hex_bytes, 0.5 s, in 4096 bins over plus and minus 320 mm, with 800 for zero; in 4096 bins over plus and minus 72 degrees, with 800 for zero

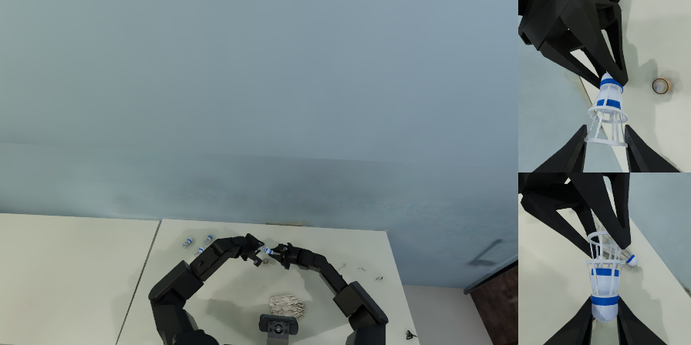R 72 1152 562, -84 40 37, 33 -17 93, 21. L 19 1120 576, 69 64 34, -46 75 -47, 34. Camera 1257, 1 73 68, 100 -1 0

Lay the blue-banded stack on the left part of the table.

7FD8017FC7FC7FC800E627E87F37DC80580A7FCBA0
